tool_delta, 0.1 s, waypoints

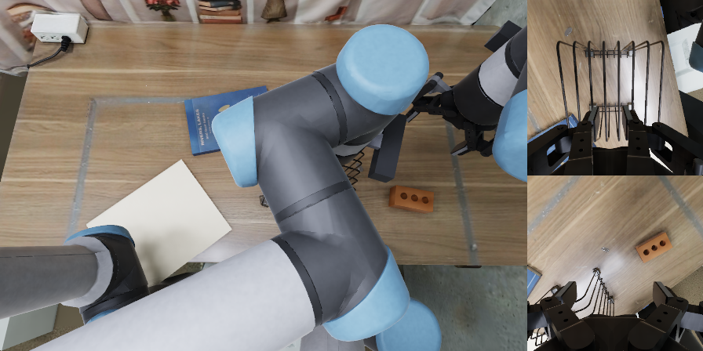R 294 454 196, 0 100 0, 75 0 -66, 85. L 105 501 155, 0 100 0, -30 1 -95, 27. Camera 756, 0 97 26, 100 0 0

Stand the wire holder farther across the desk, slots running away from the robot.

R500500499 L500502504499499500499
